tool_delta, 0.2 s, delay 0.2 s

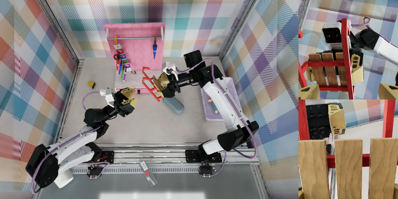R 41 583 397, -92 38 -9, 2 26 97, 65. L -67 571 346, 82 -48 30, 18 -28 -94, 52. Camera 954, 0 87 50, 100 1 0

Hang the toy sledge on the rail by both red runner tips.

R507493503504503496459 L500500500500500500499
